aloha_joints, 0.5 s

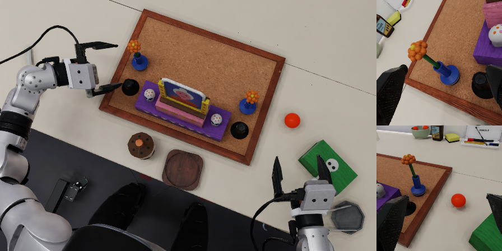R joints 12 -64 -11 -22 62 10 13, 309 -222 149, 89 40 -21, 41 -91 -1, 81. L joints -36 61 -24 36 -27 -27 -53, 368 221 119, 63 -67 -40, -76 -40 -52, 80. Camera 147 -46 849, 21 8 -97, 37 -93 0
[-0.620, 1.073, -0.410, 0.628, -0.476, -0.477, -0.926, 0.98, 0.204, -1.117, -0.194, -0.385, 1.080, 0.182, 0.224, 0.99]

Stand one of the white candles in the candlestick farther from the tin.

[-0.713, 1.149, -0.451, 0.703, -0.262, -0.740, -1.014, 1.00, 0.204, -1.117, -0.194, -0.385, 1.080, 0.182, 0.224, 1.00]
